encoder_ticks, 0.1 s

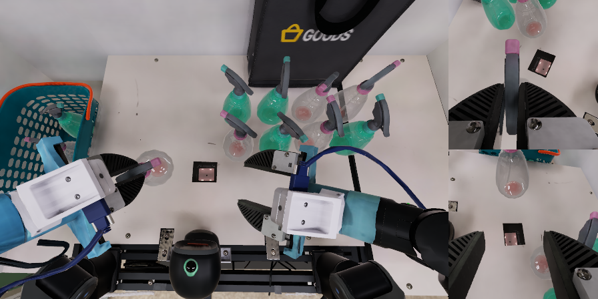R joints 16 53 -38 54 54 -94, 181 -67 216, 28 76 -58, 95 -15 26, 59. L joints -31 51 -54 -11 61 42, 196 134 240, 44 -44 -78, -87 -42 -26, 12. Camera 140 -26 583, 28 1 -96, 1 -100 -1
2227,2656,1618,2659,2657,976,59,1701,2630,1436,1923,2737,2529,12

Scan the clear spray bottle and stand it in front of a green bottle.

2227,2656,1618,2659,2657,976,60,1633,2681,1421,1898,2691,2563,0
